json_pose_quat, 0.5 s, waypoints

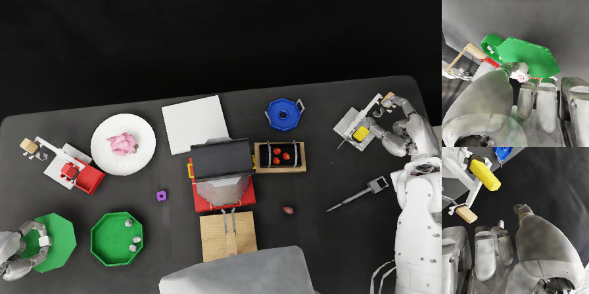R 496 -400 192, 72 47 -50, -56 83 -2, 44, tips -45 -68 200, -43 -121 199, -19 -77 100, 0 -79 94, 19 -84 81. L 345 418 86, 10 -49 -86, 98 21 0, 19, tips -41 85 194, -40 112 195, -17 76 101, 2 78 95, 21 81 85. Camera 181 25 1073, 32 -5 -95, -16 -99 0
{"right": {"position": [0.496, -0.400, 0.192], "rotation": [0.479, -0.258, 0.828, 0.137], "gripper": 0.044, "thumb": [-0.045, -0.068, 0.200], "index": [-0.043, -0.121, 0.199], "middle": [-0.019, -0.077, 0.100], "ring": [0.000, -0.079, 0.094], "little": [0.019, -0.084, 0.081]}, "left": {"position": [0.345, 0.418, 0.086], "rotation": [0.203, 0.607, 0.750, -0.166], "gripper": 0.019, "thumb": [-0.041, 0.085, 0.194], "index": [-0.040, 0.112, 0.195], "middle": [-0.017, 0.076, 0.101], "ring": [0.002, 0.078, 0.095], "little": [0.021, 0.081, 0.085]}}

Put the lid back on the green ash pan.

{"right": {"rotation": [0.478, -0.258, 0.828, 0.137], "gripper": 0.047}, "left": {"position": [0.335, 0.344, 0.072], "rotation": [0.190, 0.643, 0.719, -0.182], "gripper": 0.002, "index": [-0.040, 0.112, 0.196]}}
